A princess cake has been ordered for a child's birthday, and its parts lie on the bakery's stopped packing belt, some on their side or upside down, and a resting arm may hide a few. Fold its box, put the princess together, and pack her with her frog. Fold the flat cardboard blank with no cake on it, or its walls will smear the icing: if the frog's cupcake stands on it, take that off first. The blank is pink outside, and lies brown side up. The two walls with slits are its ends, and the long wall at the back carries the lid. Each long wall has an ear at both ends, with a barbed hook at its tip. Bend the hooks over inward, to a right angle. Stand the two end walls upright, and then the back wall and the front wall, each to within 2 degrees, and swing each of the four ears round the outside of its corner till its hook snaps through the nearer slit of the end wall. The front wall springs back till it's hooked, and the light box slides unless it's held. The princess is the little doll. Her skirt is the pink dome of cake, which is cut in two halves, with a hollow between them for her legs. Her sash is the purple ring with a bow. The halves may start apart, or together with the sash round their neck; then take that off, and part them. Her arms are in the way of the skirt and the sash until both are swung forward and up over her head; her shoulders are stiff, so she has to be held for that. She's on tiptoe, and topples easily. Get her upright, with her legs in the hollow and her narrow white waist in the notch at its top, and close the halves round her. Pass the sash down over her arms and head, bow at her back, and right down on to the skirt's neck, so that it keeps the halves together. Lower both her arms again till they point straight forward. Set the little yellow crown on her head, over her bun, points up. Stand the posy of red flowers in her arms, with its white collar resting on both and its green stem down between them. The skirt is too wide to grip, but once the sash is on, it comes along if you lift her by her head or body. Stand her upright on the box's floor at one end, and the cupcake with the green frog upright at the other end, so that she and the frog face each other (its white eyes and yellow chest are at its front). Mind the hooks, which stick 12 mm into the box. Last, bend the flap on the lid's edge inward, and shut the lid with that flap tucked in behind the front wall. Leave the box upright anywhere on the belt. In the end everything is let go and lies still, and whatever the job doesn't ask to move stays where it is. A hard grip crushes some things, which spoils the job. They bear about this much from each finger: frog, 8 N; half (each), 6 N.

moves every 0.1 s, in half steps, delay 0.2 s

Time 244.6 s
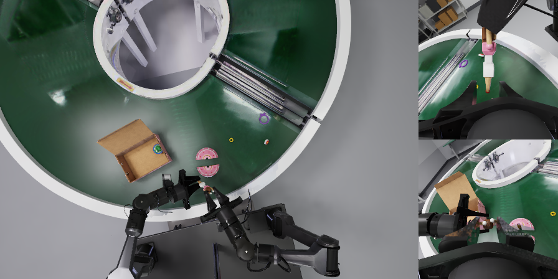C587 R501731219449541576584542534027 L492746224584545529506546411028

L460528506
R500504503489508509500 L473522502
R500508506479516518500 L484516500
R499510508470522526500 L494512500
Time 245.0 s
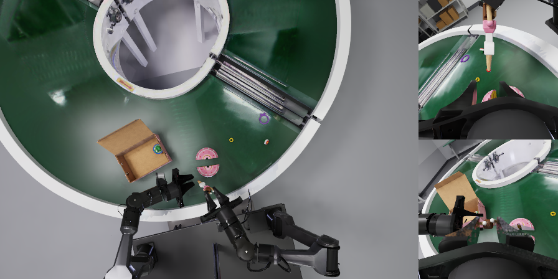C587 R501731219449541576584542534027 L486748225584545530507547412028

R499514508467526529500 L497512500
R498518510466526527500 L500522497509500513500
R497518508466528527500 L503530497518500527500
R498518507467528529500 L506536498527500537500
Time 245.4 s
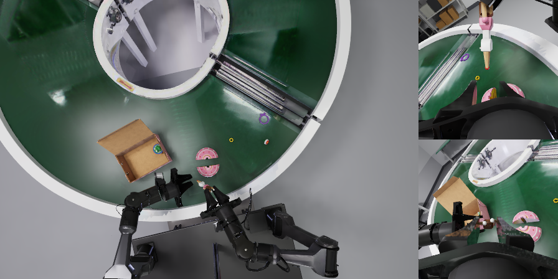C587 R501732220452545575581557517027 L485749225584545530506547412028

R498516507465528530500 L509530495533502541500
R499516508465530530500 L509530495535504541500
R498516507465530530500 L507530496535504541500
R497516505467530529500 L506530498537504542500
